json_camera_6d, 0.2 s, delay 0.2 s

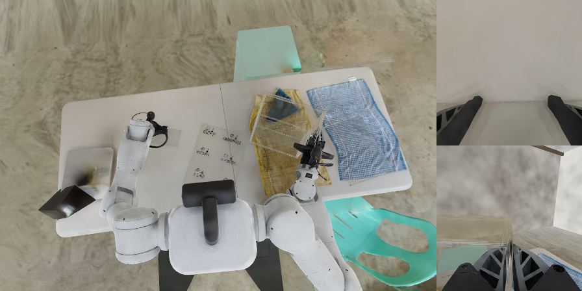R 391 -65 1058, 35 -90 27, 94 32 -13, 3. L -304 -96 1385, 9 -15 98, 98 16 -6, 82. Camera 1291, -1 -32 -95
{"right": {"position": [0.391, -0.065, 1.058], "rotation": [-0.034, -0.295, -0.955, 0.938, 0.321, -0.133], "gripper": 0.003}, "left": {"position": [-0.304, -0.096, 1.385], "rotation": [0.150, -0.975, -0.162, 0.985, 0.162, -0.064], "gripper": 0.082}}

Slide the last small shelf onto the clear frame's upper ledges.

{"right": {"position": [0.391, -0.065, 1.058], "rotation": [-0.036, -0.293, -0.955, 0.938, 0.319, -0.133], "gripper": 0.000}, "left": {"position": [-0.315, -0.047, 1.372], "rotation": [0.087, -0.985, -0.149, 0.995, 0.094, -0.037], "gripper": 0.082}}
